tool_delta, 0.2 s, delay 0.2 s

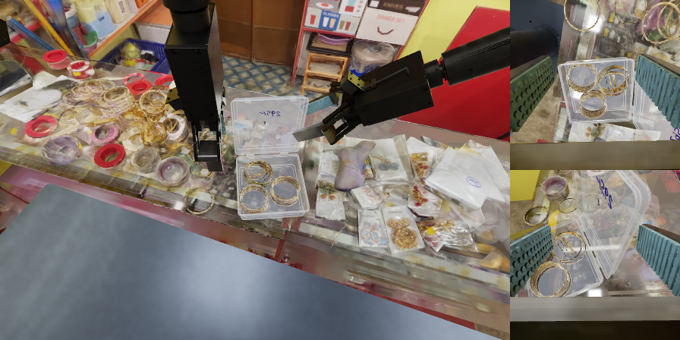R 95 349 337, -75 64 18, 30 9 95, 73. L -62 332 258, 1 100 -1, -1 1 100, 71. Base. Head 19 57. Camera 497, 1 84 54, 100 -1 0

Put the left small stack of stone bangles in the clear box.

R489482496501497490501 L500500500500500500501 B500500500 E500500
